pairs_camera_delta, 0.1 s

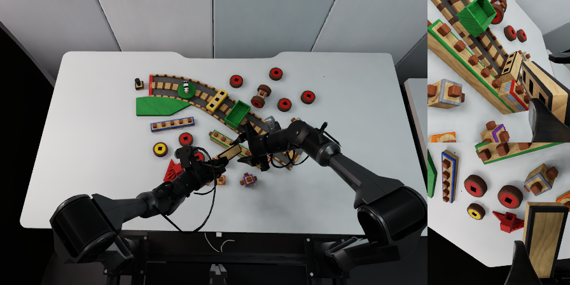R 74 25 849, -62 20 76, 42 90 11, 47. L 25 55 838, 66 -39 64, 62 -19 -76, 15. Camera 954, 0 -37 -93

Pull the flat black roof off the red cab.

R: position x=-10 y=+1 z=+13 rotation rx=+0.4 ry=-0.1 rz=+0.4 grip=-1 | L: grip=-15
